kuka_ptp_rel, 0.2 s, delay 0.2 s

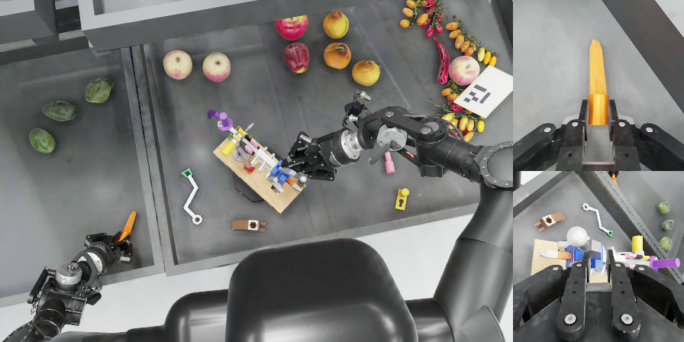R joints 75 -32 -16 75 15 33 -24, 342 -68 283, -3 71 -71, 60 58 55, 21. L joints -3 33 -41 -50 -43 -2 20, 245 384 26, 44 -24 -87, -46 -89 1, 22. Camera 95 30 1314, 23 -2 -97, -9 -100 0

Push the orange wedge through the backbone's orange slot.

R: PTP_REL {A1 0.86, A2 -1.26, A3 1.30, A4 0.42, A5 1.95, A6 1.89, A7 0.23}
R: GRIP(20.3)
L: PTP_REL {A1 4.85, A2 7.60, A3 -1.84, A4 -14.95, A5 -3.49, A6 5.18, A7 -2.48}
L: GRIP(0.0)
